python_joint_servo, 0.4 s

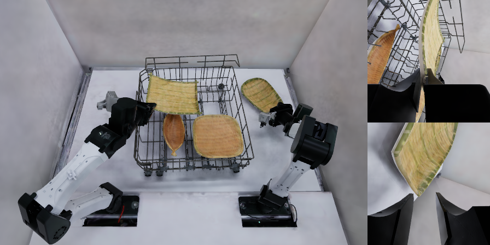R joints -26 105 45 25 -36 -112, 446 -443 64, 85 23 -47, 45 12 88, 32. L joints -32 56 55 -25 -19 -84, 297 143 276, 89 -18 -41, 34 -33 88, 8. Camera -194 28 952, 53 -1 -85, 0 -100 1
right.servo_j([-0.460, 1.838, 0.790, 0.443, -0.634, -1.956])
right.gripper.move(0.032)
left.servo_j([-0.559, 0.982, 0.960, -0.433, -0.326, -1.461])
left.gripper.move(0.008)

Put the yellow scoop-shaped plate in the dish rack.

right.gripper.move(0.033)
left.servo_j([-0.571, 1.009, 0.930, -0.410, -0.395, -1.465])
left.gripper.move(0.000)
